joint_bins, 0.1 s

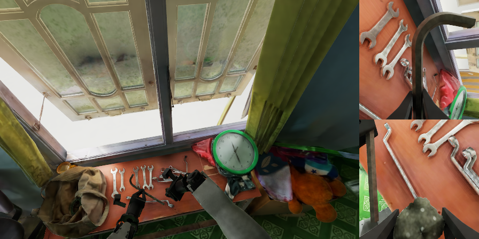R joints -9 -7 38 70 9 -38 40, 463 112 110, 9 59 -81, 85 -46 -25, 48. L joints -20 22 -15 -85 92 -4 2, 455 245 117, 88 -14 -45, 38 -34 86, 11. Torso joints -30. Base. Camera 159 61 1002, 65 0 -76, 0 -100 0

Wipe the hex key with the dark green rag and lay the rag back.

125 131 129 128 125 127 135 13 128 128 128 128 128 128 128 0 128 128 128 128
